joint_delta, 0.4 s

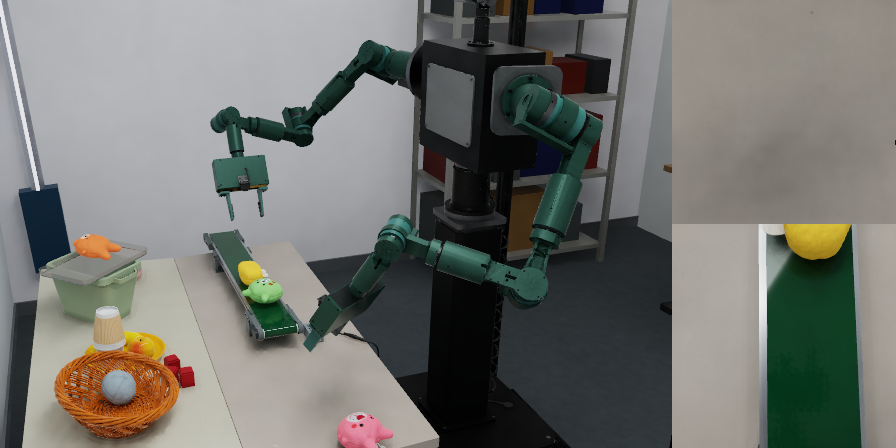R joints -66 53 91 -83 66 102 -71, 485 -331 212, 0 50 -87, 100 -2 -1, 79. L joints 62 63 -65 -88 -49 72 22, 479 312 143, 28 -48 -83, -85 -52 1, 79. Camera 952 1674 927, -33 -88 -34, -94 35 0

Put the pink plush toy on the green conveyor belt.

R500500500500500500500501 L560405400547398498649501
